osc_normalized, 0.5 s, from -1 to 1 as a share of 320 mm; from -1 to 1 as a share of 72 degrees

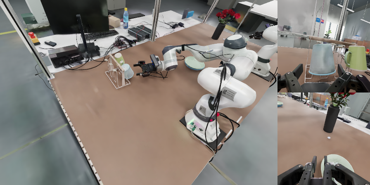R 261 -1035 106, 69 54 -47, 69 -69 23, 22. L 559 620 110, 39 92 -2, 91 -38 19, 88. Camera -52 1145 760, 47 -46 -75, -63 -77 8

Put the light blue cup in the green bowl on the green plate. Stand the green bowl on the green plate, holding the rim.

[0.048, 0.016, -0.096, 0.000, 0.000, 0.000, 0.51, 0.049, 0.121, -0.010, 0.002, -0.003, 0.009, -0.99]
